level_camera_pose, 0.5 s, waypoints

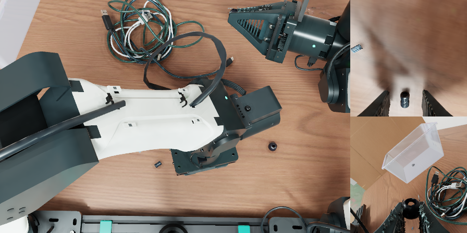R 89 497 324, -93 5 36, 32 58 75, 14. L 36 672 142, -1 100 -2, 97 2 22, 30. Camera 685, -1 95 32, 100 1 0
R522624331407505536532558575014 L509668286499600498597502522030

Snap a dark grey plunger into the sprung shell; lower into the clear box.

R522624331407505536532558575007 L511665287499600499597501523030
